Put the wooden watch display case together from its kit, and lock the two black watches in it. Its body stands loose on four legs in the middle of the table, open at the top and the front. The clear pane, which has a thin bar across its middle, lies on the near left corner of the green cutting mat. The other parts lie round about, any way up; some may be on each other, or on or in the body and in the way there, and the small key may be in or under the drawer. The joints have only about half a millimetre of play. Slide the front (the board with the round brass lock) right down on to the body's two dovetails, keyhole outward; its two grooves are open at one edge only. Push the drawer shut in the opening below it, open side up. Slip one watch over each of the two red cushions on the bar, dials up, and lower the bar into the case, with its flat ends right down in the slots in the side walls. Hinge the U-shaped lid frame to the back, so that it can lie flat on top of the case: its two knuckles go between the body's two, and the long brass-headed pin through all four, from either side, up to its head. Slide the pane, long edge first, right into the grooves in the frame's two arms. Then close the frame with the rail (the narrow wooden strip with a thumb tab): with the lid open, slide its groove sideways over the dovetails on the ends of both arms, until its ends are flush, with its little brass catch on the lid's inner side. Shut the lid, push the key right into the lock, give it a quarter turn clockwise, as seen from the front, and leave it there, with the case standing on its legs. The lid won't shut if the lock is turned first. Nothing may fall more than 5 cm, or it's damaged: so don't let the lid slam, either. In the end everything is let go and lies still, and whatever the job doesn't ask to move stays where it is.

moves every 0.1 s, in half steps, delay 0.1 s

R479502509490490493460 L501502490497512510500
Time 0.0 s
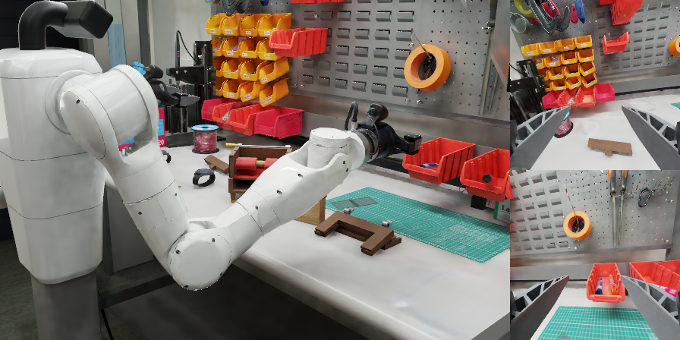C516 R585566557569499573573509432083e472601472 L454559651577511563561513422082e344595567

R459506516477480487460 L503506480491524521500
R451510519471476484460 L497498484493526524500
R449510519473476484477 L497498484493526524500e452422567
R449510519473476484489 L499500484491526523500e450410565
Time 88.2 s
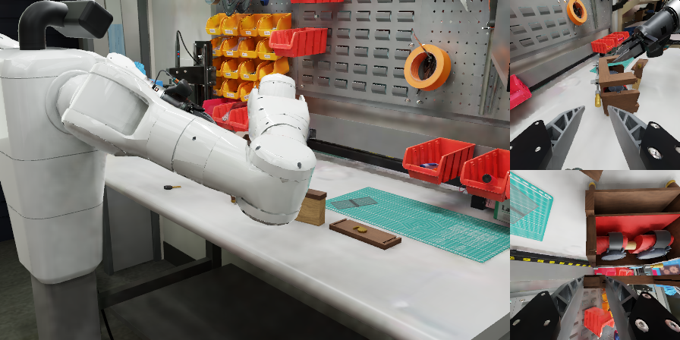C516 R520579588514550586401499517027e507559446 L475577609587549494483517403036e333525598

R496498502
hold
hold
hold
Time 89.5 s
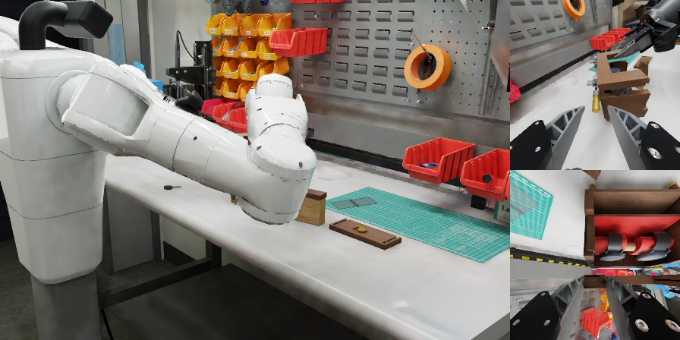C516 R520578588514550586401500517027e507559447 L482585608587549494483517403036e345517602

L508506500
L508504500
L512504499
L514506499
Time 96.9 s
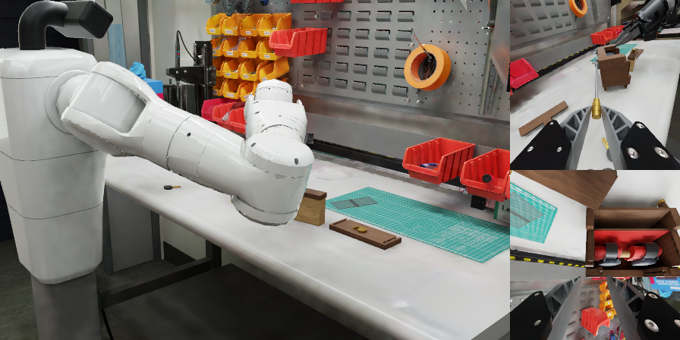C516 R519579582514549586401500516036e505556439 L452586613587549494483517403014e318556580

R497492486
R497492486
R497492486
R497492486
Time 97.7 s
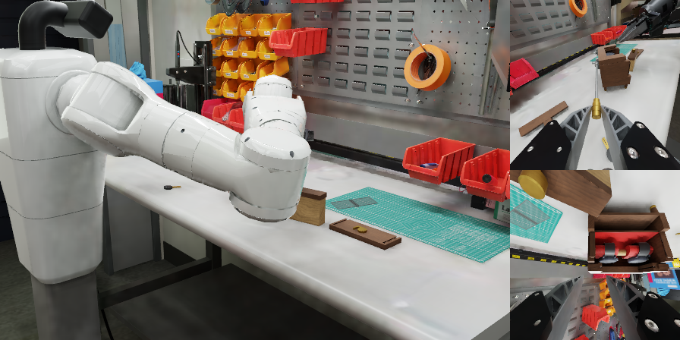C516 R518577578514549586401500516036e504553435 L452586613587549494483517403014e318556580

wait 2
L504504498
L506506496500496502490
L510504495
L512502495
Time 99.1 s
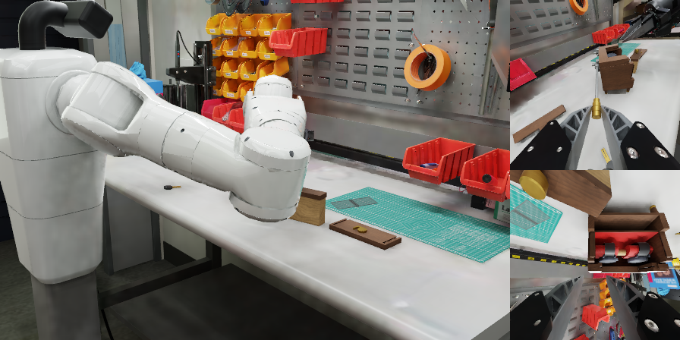C516 R518577578513549586401500515036e504553435 L458587612586550496485517403014e320551585

L512500497
L512500497
L514500497
L514500497
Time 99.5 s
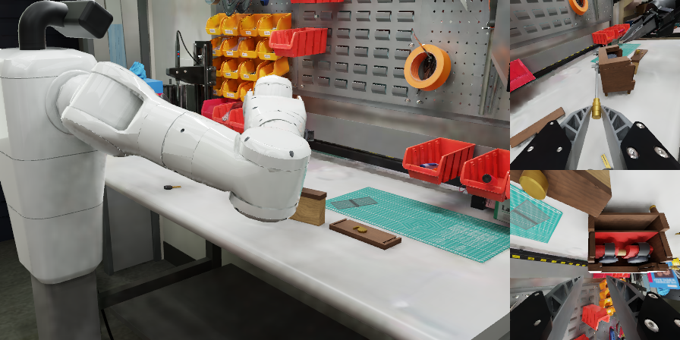C516 R518577578513549586401500515036e504553435 L460587611586550496485517403014e322548587

L514500497
L514500497
L512502497
L512502497
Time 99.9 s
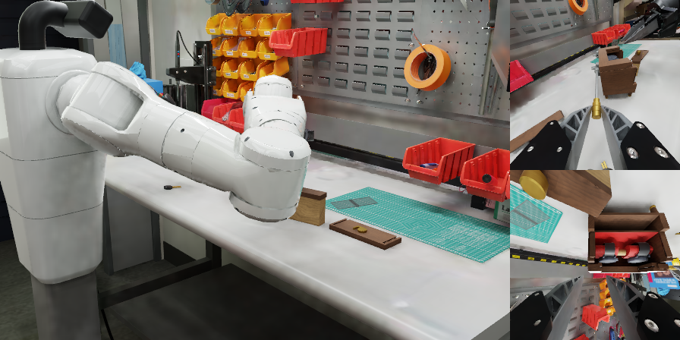C516 R518577578513549586401500515036e504553435 L463587611586550496485517403014e323544590

L514500497
L512500497
L512500497
L514500497
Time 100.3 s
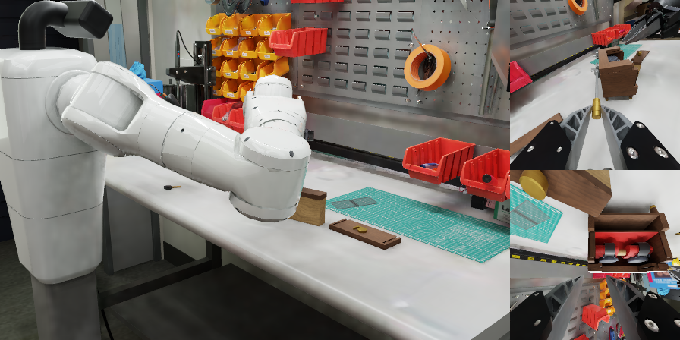C516 R518577578513549586401500515036e504553435 L466587611586550496485517403014e326539592

L512502497
L512502497
L514502497
L512502497
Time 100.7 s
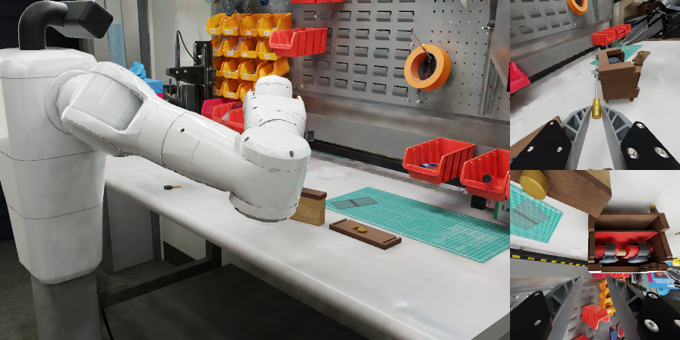C516 R518577578513549586401500515036e504553435 L468587610586550496485517403014e328534595

L512502497
L514502497
L512502497
L512502497
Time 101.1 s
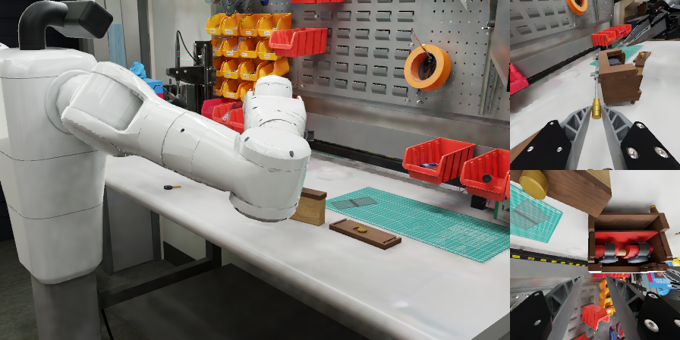C516 R518577578513549586401500515036e504553435 L471587610586550496485517403014e332529597

L514502497
L512502497
L512502497
L514502497
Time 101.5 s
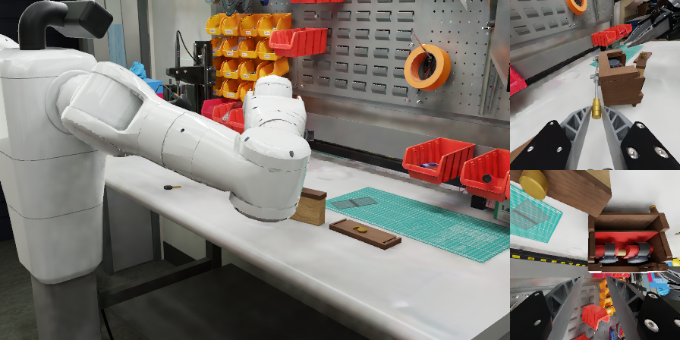C516 R518577578513549586401500515036e504553435 L474587609586550496485517403014e335524599

L512502497
L512502497
L512500497
L512500497
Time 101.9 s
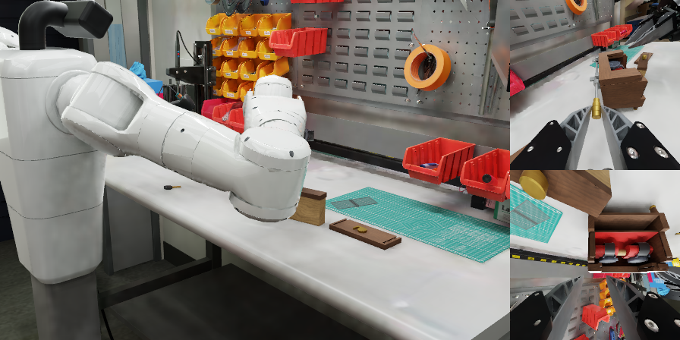C516 R518577578513549586401500515036e504553435 L476587609586550496485517403014e338522600

L500500500
L500500500
hold
hold
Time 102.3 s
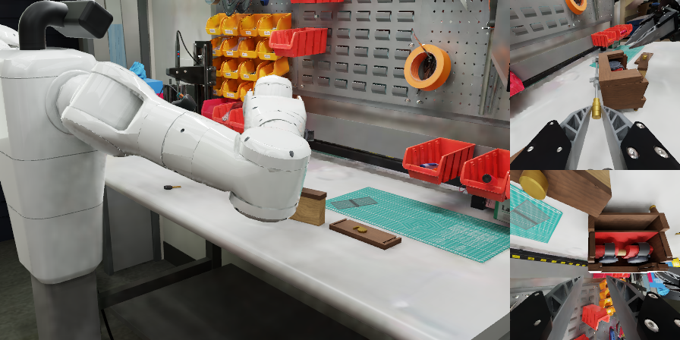C516 R518577578513549586401500515036e504553435 L477587609586550495485517403014e339521600

hold
hold
L502500500
L504500500500500502490
L506498500
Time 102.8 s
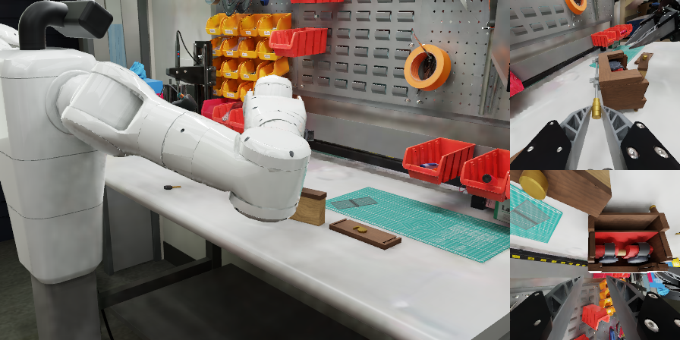C516 R518577578513549586401500515036e504553435 L477587609586550495485517403014e340520601

L506498500
L506500500
L508500500
L506500500
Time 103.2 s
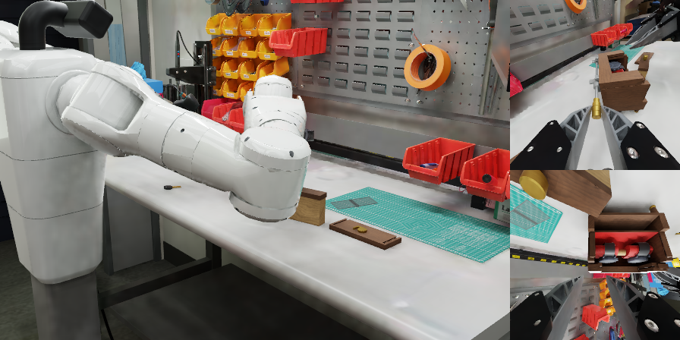C516 R518577578513549586401500515036e504553435 L478587608586551495485517403014e341519601

hold
hold
hold
L504500500
L508500500
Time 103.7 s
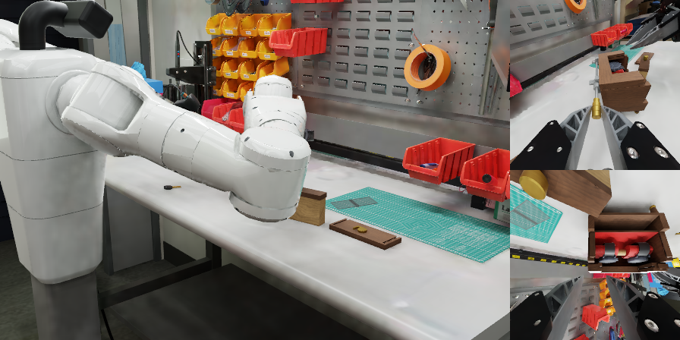C516 R518577578513549586401500515036e504553435 L479587608586551495485517403014e342519601

L510500499
L512500499
L512500499
L512500499
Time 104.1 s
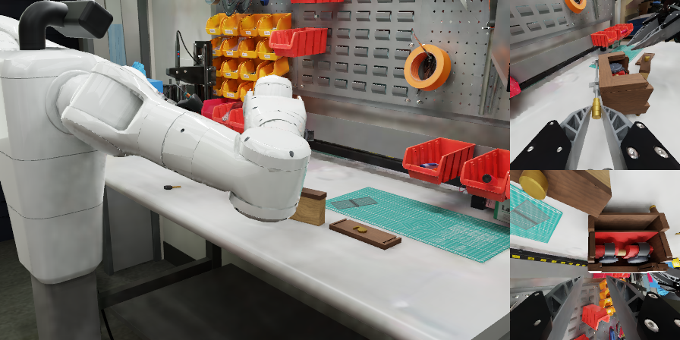C516 R518577578513549586401500515036e504553435 L481587608586551495485517403014e345517602

L512500499
L512500499
L500500500
L500500500
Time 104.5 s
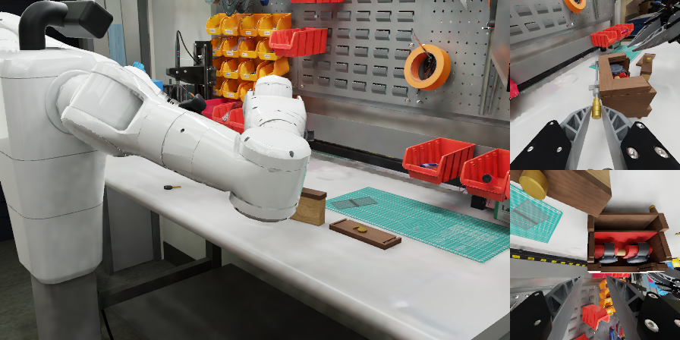C516 R518577578513549586401500515036e504553435 L483587608586551495485517403014e347516603

hold
hold
hold
hold
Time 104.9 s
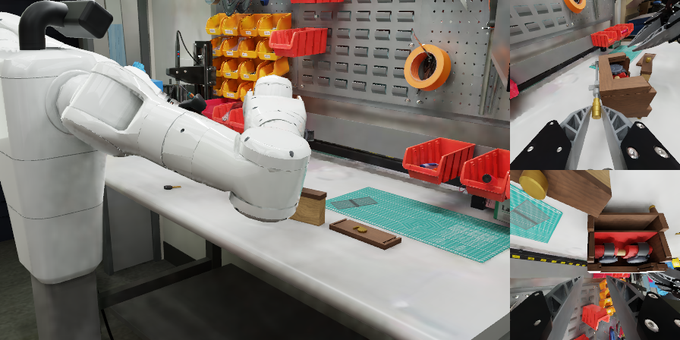C516 R518577578513549586401500515036e504553435 L483587608586551495485517403014e347516603

L504500500
L506500500500500502490
L510500499
L510500499
L510500499
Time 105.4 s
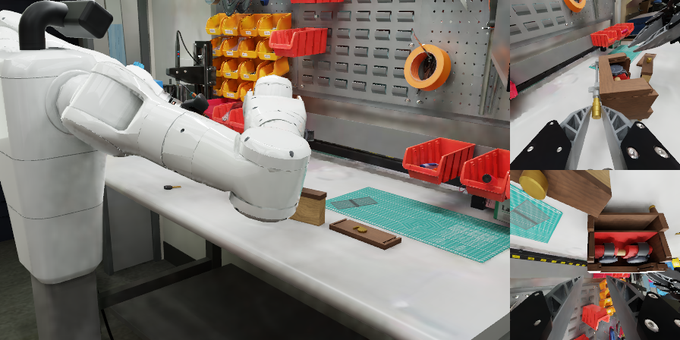C516 R518577578513549586401500515036e504553435 L485587608585552495484517403014e349515603

L510500499
L506500500
hold
hold
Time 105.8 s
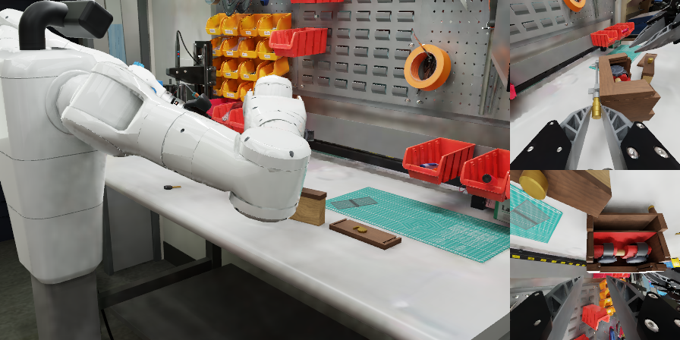C516 R518577578513549586401500515036e504553435 L486587607585552495484517403014e351514604

hold
L500500500500500500514
L500500500500500500510
L500500500500500500507
hold
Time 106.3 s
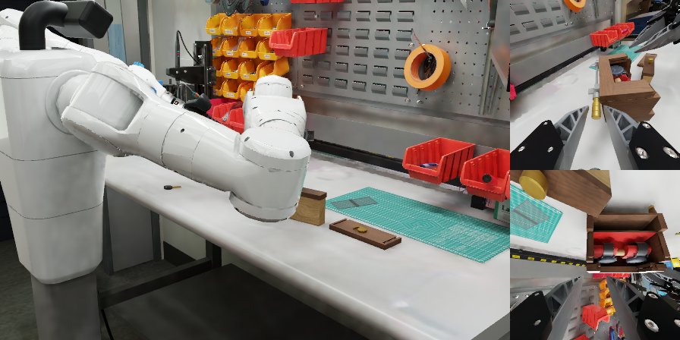C516 R518577578513549586401500515036e504553435 L486587607585552495484517403023e350514603

L478488501
L458474502
L448468503
L448466501
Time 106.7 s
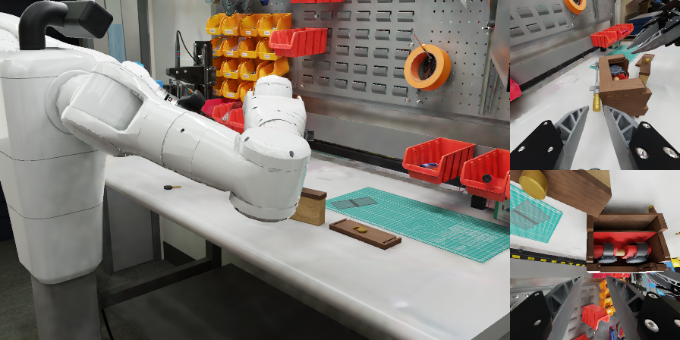C516 R518577578513549586401500515036e504553435 L479583608585552496484517403023e343517601

L470478500
L494490498
hold
hold
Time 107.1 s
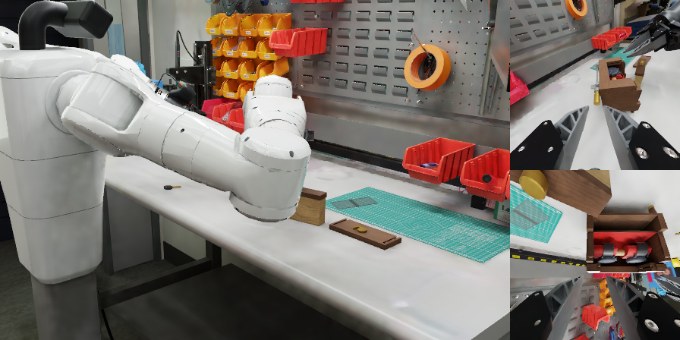C516 R518577578513549586401500515036e504553434 L476580608586552496485517403023e336521599

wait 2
R505474486500506508500 L474480528495504512500
R510450473501510514500 L449458555491508525500
R522464463503512516500 L454438577495502520500
R524496459505514518500 L462444566497502518500
R521518457501514520500 L465456554495504516500
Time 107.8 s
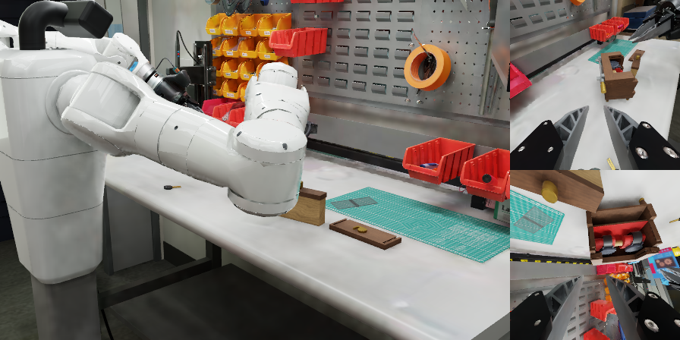C516 R521571572514549586403488522036e502549430 L467574616576564488478508403023e337517598

R520516459501516520500 L465458556497502516500
R526510458503518518500 L461460556495502518500
R524510459503516516500 L463458554495504518500
R529506454503520520500 L480476537499500510500
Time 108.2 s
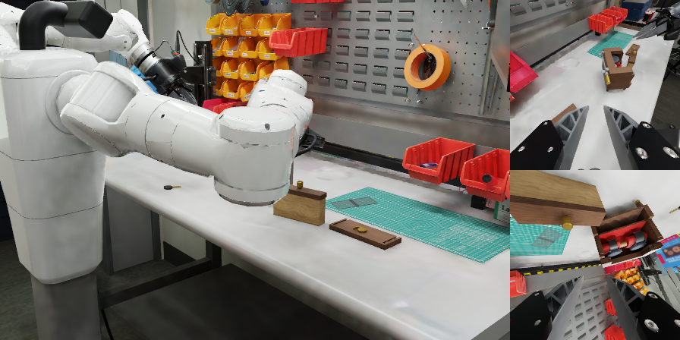C516 R525574564517549586409474532036e498542422 L459566625566573482473500404023e342509597

R533502450504526526500 L495492518
R537498450503528524500
R537496452505528522500
R535494454505528524500
